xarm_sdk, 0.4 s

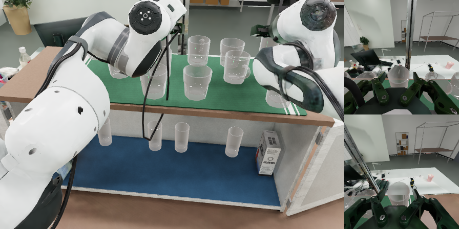R 712 -278 566, 89 -4 -46, -5 -100 0, 88. L 719 78 567, 91 -4 -42, -4 -100 0, 87. Camera -177 1 903, 79 3 -61, 6 -100 2
right.set_servo_cartesian([711.6, -277.6, 565.8, -179.4, -62.6, -3.3])
right.set_gripper_position(850)
left.set_servo_cartesian([718.5, 77.7, 567.1, 179.6, -65.5, -2.0])
left.set_gripper_position(842)

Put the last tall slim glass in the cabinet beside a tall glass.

right.set_servo_cartesian([711.5, -277.0, 565.4, -179.4, -62.6, -3.2])
right.set_gripper_position(460)
left.set_gripper_position(459)
